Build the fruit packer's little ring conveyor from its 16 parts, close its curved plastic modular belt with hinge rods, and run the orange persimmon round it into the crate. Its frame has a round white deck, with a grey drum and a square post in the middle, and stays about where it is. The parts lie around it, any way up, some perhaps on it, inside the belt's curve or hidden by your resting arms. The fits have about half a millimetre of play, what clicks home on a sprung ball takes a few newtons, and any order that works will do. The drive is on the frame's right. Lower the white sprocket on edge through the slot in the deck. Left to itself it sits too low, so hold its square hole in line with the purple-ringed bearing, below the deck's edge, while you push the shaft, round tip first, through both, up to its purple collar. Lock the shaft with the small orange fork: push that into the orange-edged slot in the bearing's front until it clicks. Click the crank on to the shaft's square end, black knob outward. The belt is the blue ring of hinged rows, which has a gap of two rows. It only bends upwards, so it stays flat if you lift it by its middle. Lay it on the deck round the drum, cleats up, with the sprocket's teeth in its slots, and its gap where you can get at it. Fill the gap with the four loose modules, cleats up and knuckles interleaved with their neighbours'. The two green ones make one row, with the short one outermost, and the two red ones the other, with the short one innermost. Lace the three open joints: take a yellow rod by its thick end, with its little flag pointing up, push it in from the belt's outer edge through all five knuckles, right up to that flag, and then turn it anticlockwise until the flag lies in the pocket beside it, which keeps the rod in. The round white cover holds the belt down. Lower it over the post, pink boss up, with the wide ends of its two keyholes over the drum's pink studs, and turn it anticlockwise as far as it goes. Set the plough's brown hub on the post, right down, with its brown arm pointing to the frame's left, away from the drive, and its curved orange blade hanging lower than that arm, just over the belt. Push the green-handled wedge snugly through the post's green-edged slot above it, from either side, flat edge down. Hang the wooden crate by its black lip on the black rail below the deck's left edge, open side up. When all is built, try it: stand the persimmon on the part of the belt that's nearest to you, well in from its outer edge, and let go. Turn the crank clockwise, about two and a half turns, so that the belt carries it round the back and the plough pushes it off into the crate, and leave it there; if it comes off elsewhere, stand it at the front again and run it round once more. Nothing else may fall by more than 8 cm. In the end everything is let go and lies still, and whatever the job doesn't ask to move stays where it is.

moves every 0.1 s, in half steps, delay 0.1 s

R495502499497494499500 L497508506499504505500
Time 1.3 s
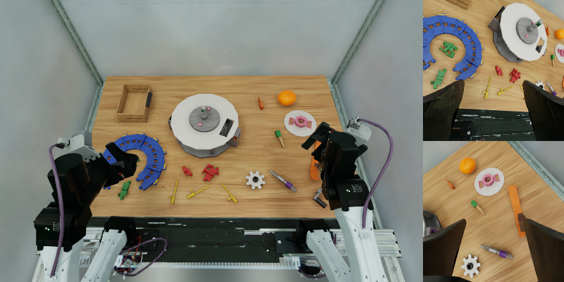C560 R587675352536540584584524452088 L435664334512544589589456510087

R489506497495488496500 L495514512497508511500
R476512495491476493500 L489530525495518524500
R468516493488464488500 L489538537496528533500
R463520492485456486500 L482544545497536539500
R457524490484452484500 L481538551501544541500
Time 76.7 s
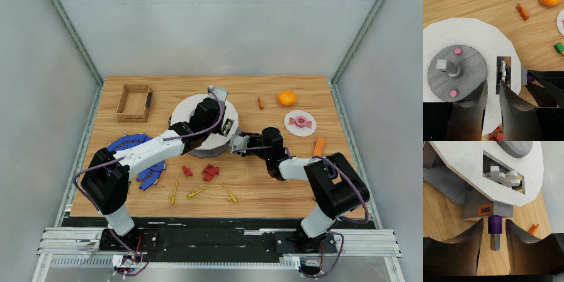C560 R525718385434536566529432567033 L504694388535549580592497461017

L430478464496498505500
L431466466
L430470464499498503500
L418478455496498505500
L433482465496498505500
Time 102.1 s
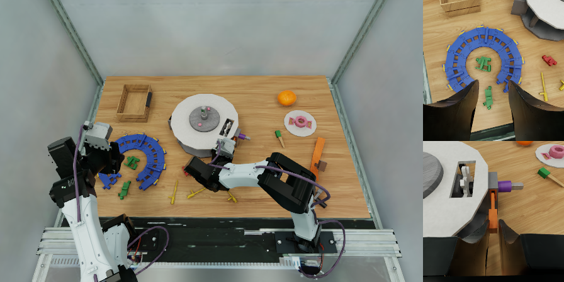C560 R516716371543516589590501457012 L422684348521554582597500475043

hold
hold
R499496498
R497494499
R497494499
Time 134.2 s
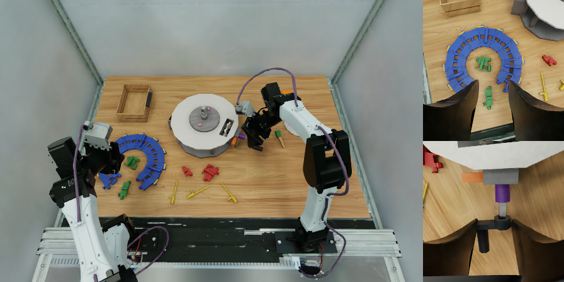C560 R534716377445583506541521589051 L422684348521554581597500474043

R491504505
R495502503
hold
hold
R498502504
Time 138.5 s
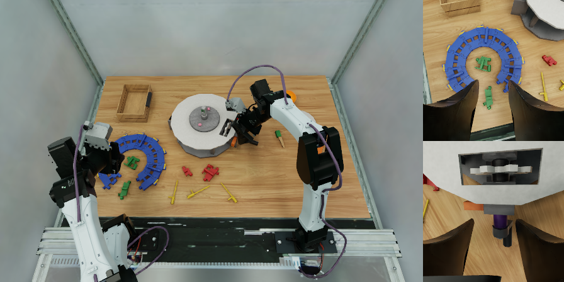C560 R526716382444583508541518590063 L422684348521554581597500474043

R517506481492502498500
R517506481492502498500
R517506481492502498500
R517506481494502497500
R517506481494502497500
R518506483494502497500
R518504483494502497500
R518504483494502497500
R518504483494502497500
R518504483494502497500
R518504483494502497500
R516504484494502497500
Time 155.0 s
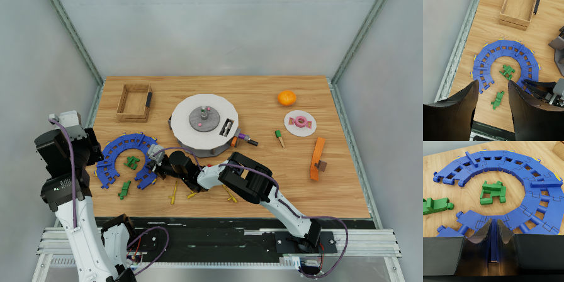C560 R431728359408517534535501594007 L406669349479549585597500524043

R501362497
R497334499504500507494
R492342502505500513494
R485352506509500520494
R485338506511500523494
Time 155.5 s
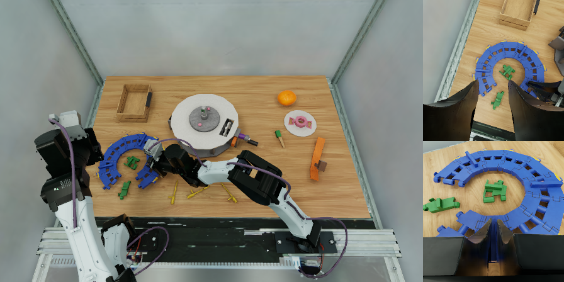C560 R433721357410528533535503594007 L406669349479549585597500524043

R485352506513500522494
R483348510515500526494
R481350511517500529494
R483326510517500529494
R481326511517500529494
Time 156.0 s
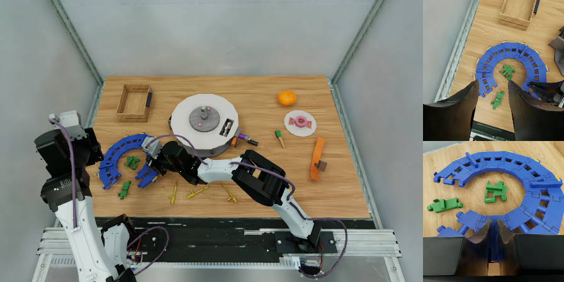C560 R434719357411532532535504594007 L406669349479549585597500524043

R481328511518500531494
R481336511517500534494
R481346511517500534494
R481350511517500534494
R480346514520500535494
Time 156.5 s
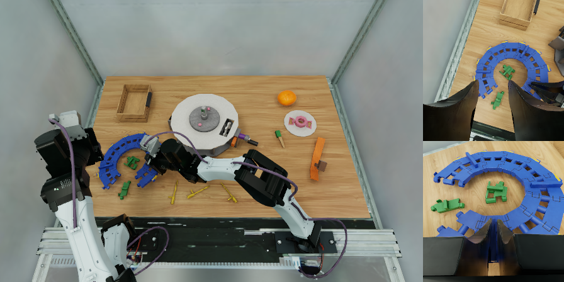C560 R434717356412534532535504594007 L406669349479549585597500524043

R479342515521500536494
R479342515521500536494
R479342515521500536494
R479342515521500536494
R479342515521500536494
R479342515521500536494
R478346513521500536494
R481366511519500533494
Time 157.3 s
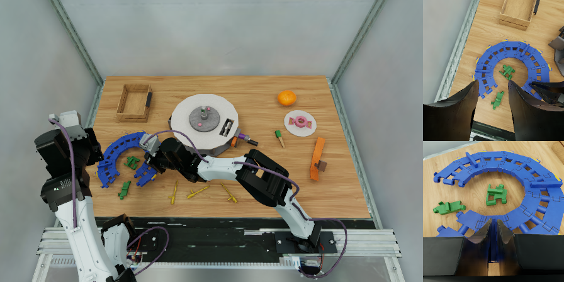C560 R433711357410530532535504594007 L406669349479549585597500524043

R484400509515500526494
R490440506510498517494
R495468503507498512494
R497474502506498510494
R497474502506500510494
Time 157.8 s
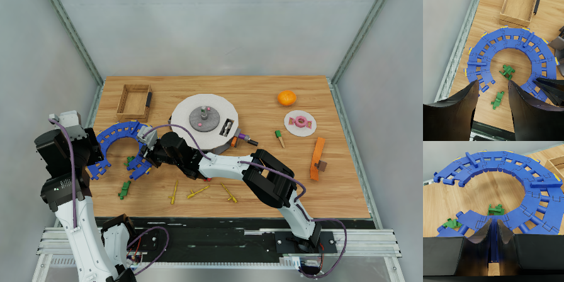C560 R432701358408522534535503594007 L406669349479549585597500524043

R495474503506500510494
R495474503506500510494
R497474502506498510494
R497474502506498510494
R497474502506498510494
R495474503506500510494
R511460510506502510494
R526448520508506509494
R556420537507512508494
R583398547507518508494
R607390565505524504494
R617396573503528501494
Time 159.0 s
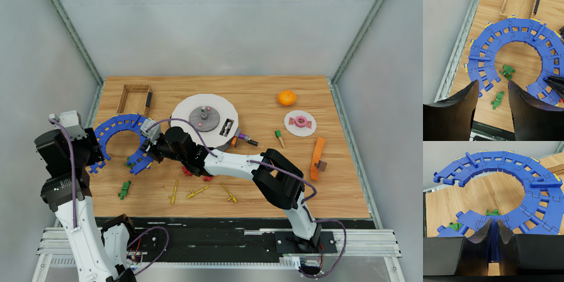C560 R439685362409516538539502592007 L406669349479549585597500524043

R619418572501530497494
R616442564496528493494
R606476551494526490494
R600500544490524487494
R595514539491524489494
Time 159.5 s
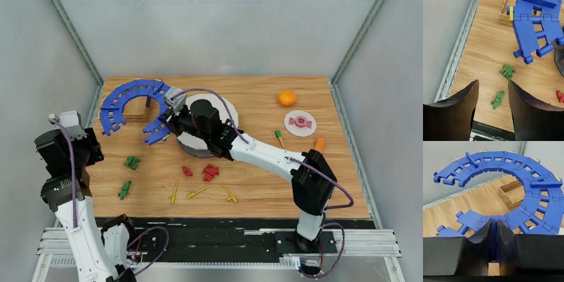C560 R459664374416510554554500584007 L406669349479549585597500524043

R571528526491518489494
R574540524492518491494
R581544524493520492494
R594548526494522494494
R578536526495520496494
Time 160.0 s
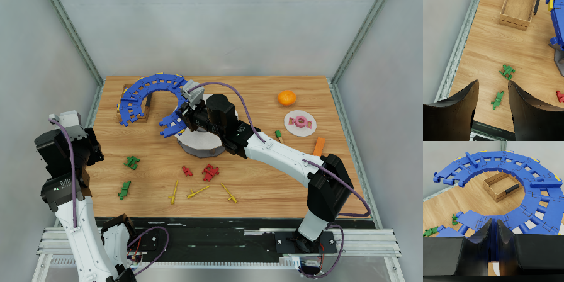C560 R473666378423516561562500578007 L406669349479549585597500524043

R576532527497520499494
R576534523498520501494
R584544521498520501494
R572538520501518502494
R563526524502518503494
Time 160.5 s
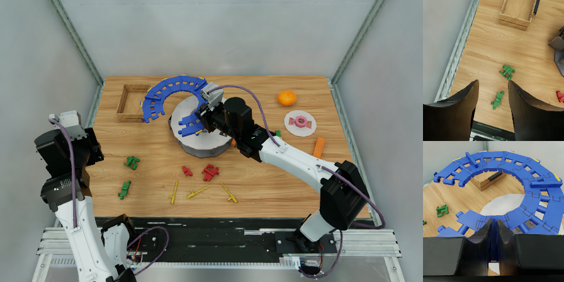C560 R488671381430519569570500571007 L406669349479549585597500524043

R552518521505516504494
R547516517505514504494
R545518518505512504494
R540518516505512504494
R532518516502510503494
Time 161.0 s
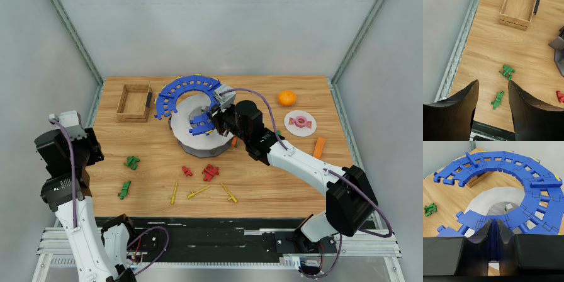C560 R496673383435518574575500566007 L406669349479549585597500524043

R529518513502508503494
R526516513502508503494
R528518512502508503494
R528518512502508503494
R522516510501506502494
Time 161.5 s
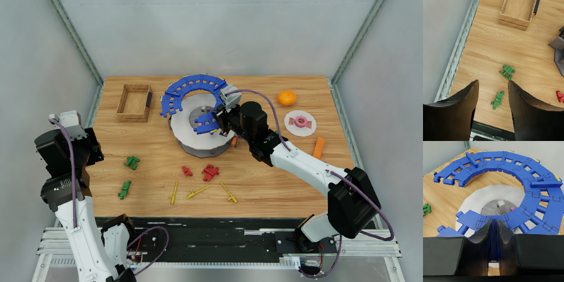C560 R499674384437517576577500564007 L406669349479549585597500524043

R517514509501506502494
R511512507
R510514506
R510514506
R510514506
R510514506
R510516506
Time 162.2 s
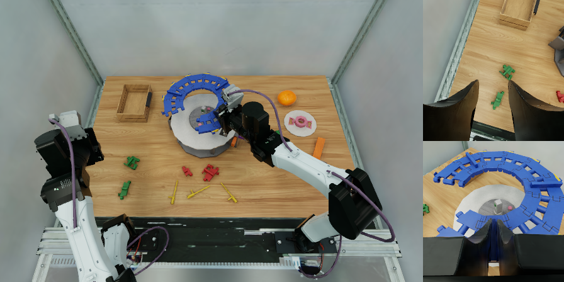C560 R501674384438517576577500563007 L406669349479549585597500524043

R509514507
R507508508
R504502507
R503502505
R503502505
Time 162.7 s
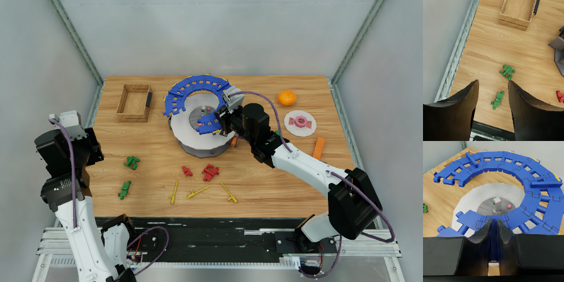C560 R501676384438517577578500563007 L406669349479549585597500524043

R503504505
R503504505
R503504505
R503504505
R503504505
R503504505
R503506505
R502508503
R501508502
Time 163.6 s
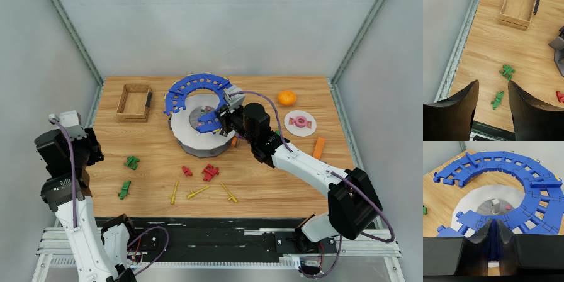C560 R502675385439516578579500562007 L406669349479549585597500524043

R500508500
R497508499
R497508499
R497506499
R497506499
R498512501
R498520501
R500532504500498500494
R501544506
R500556507
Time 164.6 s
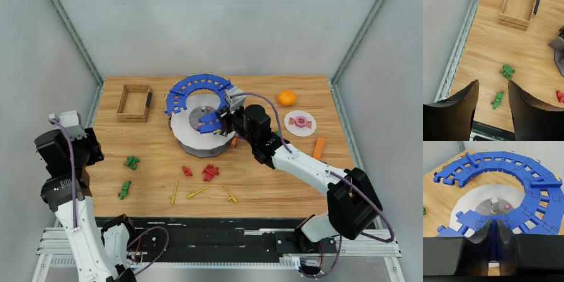C560 R503677385440515578579500561007 L406669349479549585597500524043

R495564507498496501494
R490570506
R488566503
R487554501
R487532501
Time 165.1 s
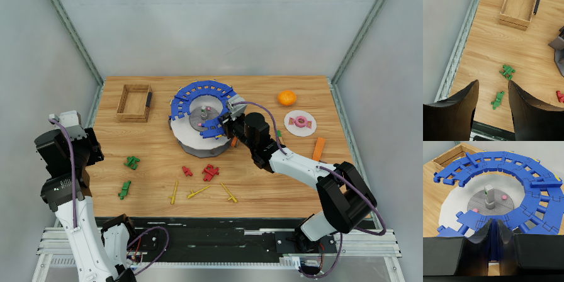C560 R504689386441516579580501560007 L406669349479549585597500524043

R487526501
R487524501
R486532499
R487540498496494498494
R489544497496494498494
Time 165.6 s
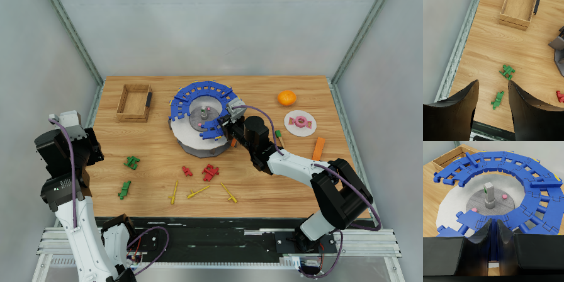C560 R504690387441513579580501560007 L406669349479549585597500524043

R488542495496494498494
R489536497496494498494
R489528497496494498494
R489522497497494499494
R488520495497494499494
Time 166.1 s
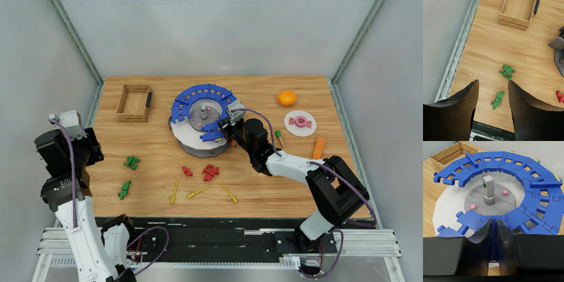C560 R504693387441513579580501560007 L406669349479549585597500524043

R488524495496494498494
R488526495495494496494
R488526495495494496494
R490526494494494497494
R490526494494494497494
R491526496495494496494
R488526495495494496494
R488526495495494496494
R490526494495494496494
R491526496495494496494
R490526494495494496494
R491526496495494496494
R488528495495494496494
R488526495495494496494
R488526495495494496494
R490526494494494497494
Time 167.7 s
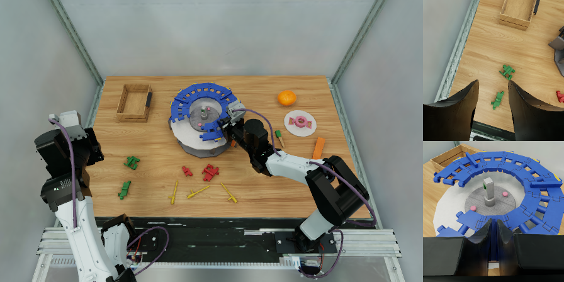C560 R504693387440512579580501560007 L406669349479549585597500524043

R490526494494494497494
R490526494495494496494
R490526494495494496494
R490526494495494496494
R490526494495494496494
R490526494495494496494
R491524496495494496494
R493518495495496496494
R494508497
R496502498
R496502498
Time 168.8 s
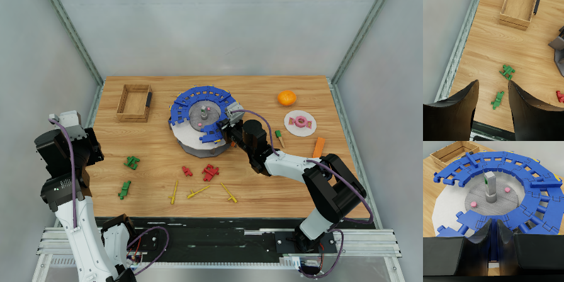C560 R503696387439514578579501561007 L406669349479549585597500524043

R496502498
R496502498
R495508496
R494514497
R495520499496500498494
R497520499
R497512499
R499504498
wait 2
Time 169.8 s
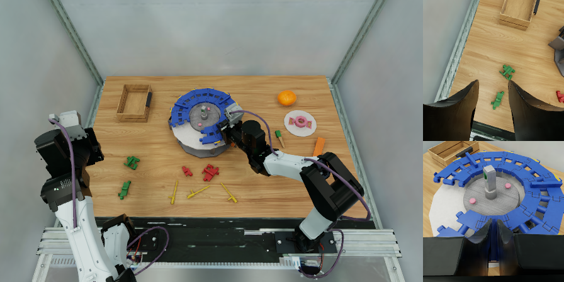C560 R503698387440516578579501561007 L406669349479549585597500524043

R495506496
R494510494
R493510495
R494506497
hold
R500496500
R501494502
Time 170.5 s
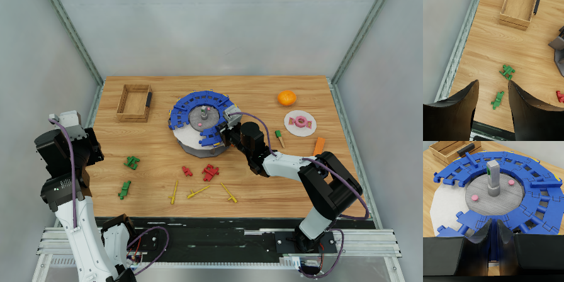C560 R502700386439517577579501562007 L406669349479549585597500524043

R501496502
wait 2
R504496502
R505494501
R505494501
R505494501
R505494501
R505494501
R504494502
R504494502
R501492502
R501492502
R500492500
R501492502
R501492502
R501492502
R500492500
R500492500
R501492502
R503492501
R503492501
R500492500
R500492500
R500492500
R501492502
R500492500
R500492500
R500492500
R503492501
R501496502
R501500502
R498504501
R499508503
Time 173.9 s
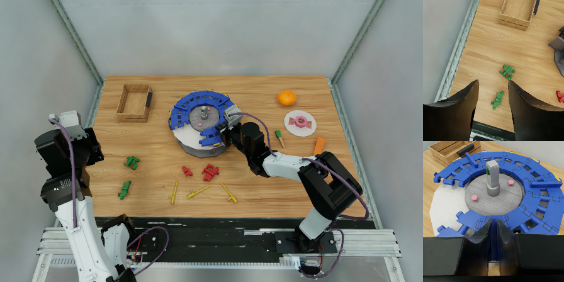C560 R502700386439516578579501561007 L406669349479549585597500524043

R498508501
R499510503
R498512501
R501512502
R500514500
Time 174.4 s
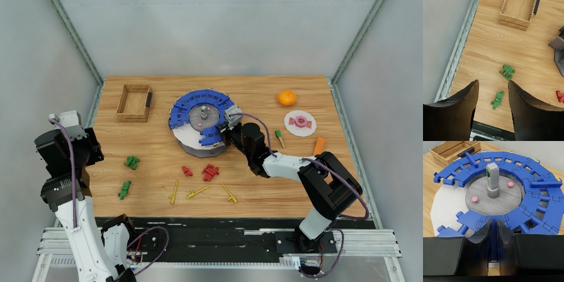C560 R502699386439515578579501561007 L406669349479549585597500524043

R501514502
R498514501
R499512503
R498512501
R498512501
R498512501
R499512503
R499512503
R498512501
R498510501
R498510501
R499510503
R498510501
R499510503
R498510501
R498510501
R498510501
R499510503
R499510503
R498510501
R498516501
R498522501
R498522501
R500524500
R498524501
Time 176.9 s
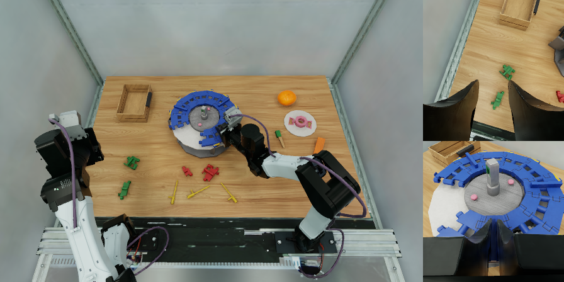C560 R502702386439516578579501561007 L406669349479549585597500524043

R498518501
R498514501
R500510500
R499506503
R498508501
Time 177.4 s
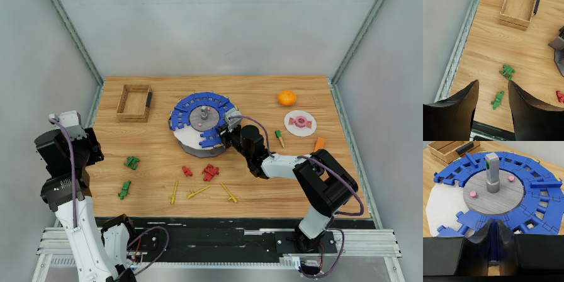C560 R502703386439515578579501561007 L406669349479549585597500524043

R498508501
R498508501
R500508500
R500508500
R500510500
R500510500
R500510500
R498508501
R498508501
R498508501
R501508502
R501508502
R501506502
R498504501
R498504501
R497506499
R500506500
R500506500
R500504500
R500506500
R500504500
R500510500
R497512499
R500512500
R500512500
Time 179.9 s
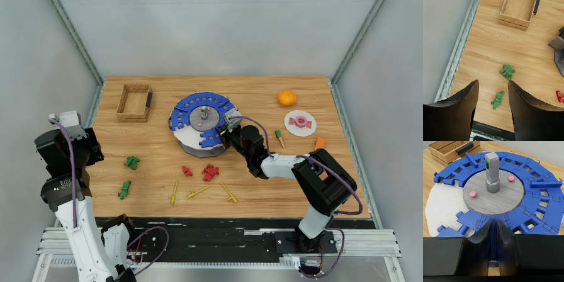C560 R502703386439515578579501561007 L406669349479549585597500524043

R500512500
R499512498
R500512500
R500512500
R500512500
R500512500
R500512500
R500512500
R500510500
R500510500
R499512498
R499512498
R499512498
R500512500
R500512500
R500512500
R499512498
R499512498
R500506500497500499514
R500500500497500499512
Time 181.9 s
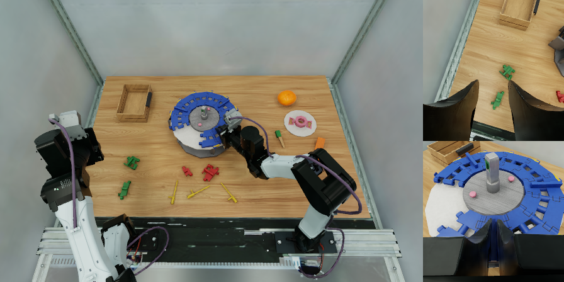C560 R502703386439514578579501561007 L406669349479549585597500524043

R500502500497500499510
R502516496490498494500
R504522495489498493500
R503526494488498491500
R500526493486498492500
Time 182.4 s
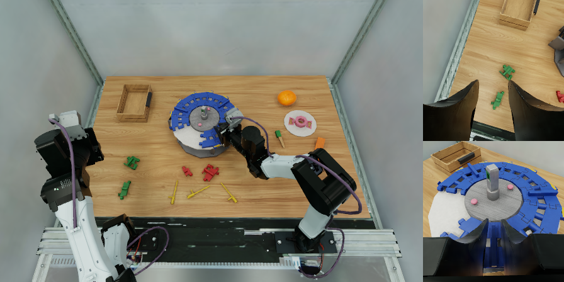C560 R502700387439509579579501561018 L406669349479549585597500524043

R500526493486498492500
R500526493488498491500
R500526493489498493500
R502526492486498492500
R503526494486498492500
R503528494486498492500
R502528492486498492500
R502526492486498492500
R502528492486498492500
R502528492486498492500
R502526492486498492500
R502528492486498492500
R502528492486498492500
R502528492486498492500
R502528492486498492500
R502526492486498492500
R502528492486498492500
R501526495489498493500
R501522495489498493500
R501520495489498493500
R501520495490498494500
R501520495490498494500
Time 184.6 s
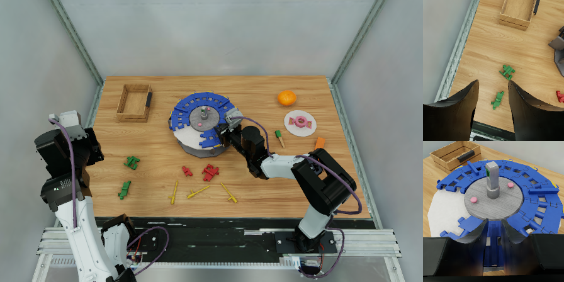C560 R502701387439510579579501561018 L406669349479549585597500524043

R501518495491500493500
R501518495491500493500
R505516493491498493500 L502512503496506500500
R507512489491498493500 L504526507489510502500
R517500474491498493500 L508554514480522502500
R528488461491498493500 L512580521470532504500
R548484444487498489500 L515594521465536504500
R564496435480498486500 L519592521466538506500
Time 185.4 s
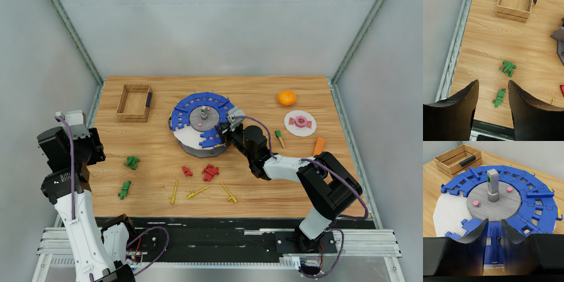C560 R504694384439506579579501561018 L406678352487558580599502515043

R564520439476498482500 L518572515474534506500
R570538438470498476506 L517564513476532507495
R572556433465496472506 L515560514478532506495
R573564432461494469505 L515566514477532504500
R578560427461494469505 L517572513475532505500
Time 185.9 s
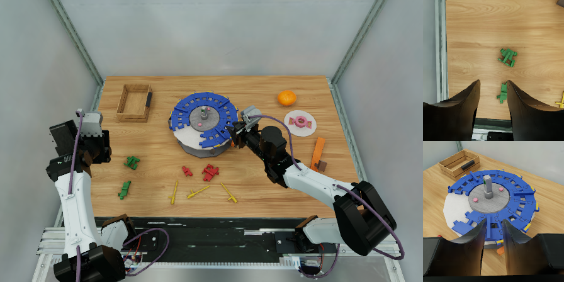C560 R516684375440510580580502560024 L408691355499572569600505496039

R577562425460492468505 L517572513475532505500
R574566424460492468500 L517566513477532504500
R575562422459490469500 L513568514477532504500
R574558420459490469500 L513570514477532504500
R568550423460490470500 L516566512477532504500
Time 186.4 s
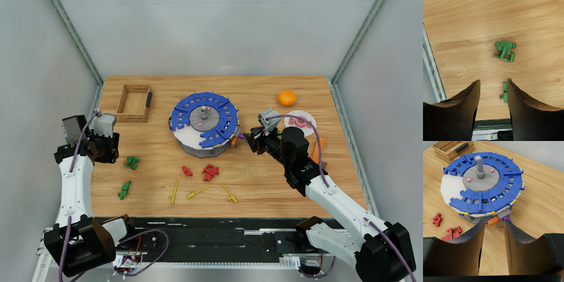C560 R531683366443525578581500559028 L410703358507582557598506479039

R567536421463488473508 L518568510476532502500
R567530421464488475508 L517566509476532502500
R563532421465488476506 L512560509479530503500
R541536432467488480500 L509540507486522504500
R532540435467486482500 L507528508490520503494
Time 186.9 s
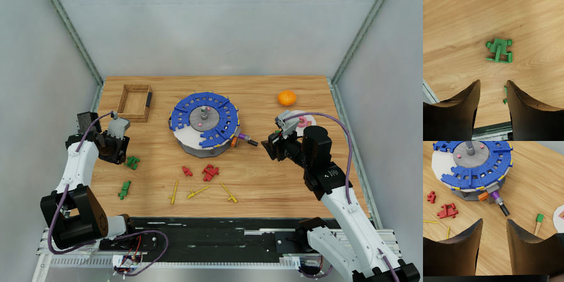C560 R544680358447536576581497558036 L412716360515590541593502463039

R527540440469486486500 L505522509492518502494
R530532445471488487500 L504524507490516503500
R524526446475488489500 L504520507490516503500
R515522450478488490500 L502512508493514504500
R511524452479488492500 L501506509495512503500
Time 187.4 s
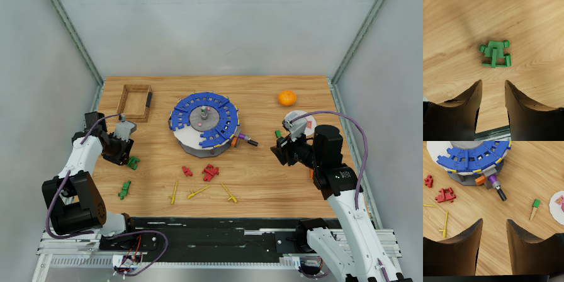C560 R550681353448545573580497559036 L414721360517592534590500455033

R510524454480490493500 L500506507495510503500
R511522459481490495500 L499506505495510503500
R511520459481490495500 L500506504495510503500
R507518461482490497500 L500506504495508503500
R500520465482490497500 L500502504497506502500
